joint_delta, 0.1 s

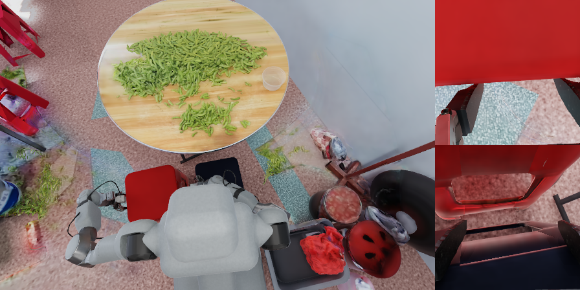R joints -56 74 -24 81 -29 -27 -35, 304 102 412, 21 45 -87, 98 -3 22, 90. L joints 66 -36 -13 -54 16 -25 57, 244 529 416, 4 -28 -96, -99 -13 0, 69. Camera -6 -40 1935, 36 -2 -93, -9 -100 -1

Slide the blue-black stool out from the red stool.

R496450512521508518486499 L512485500463485518504501
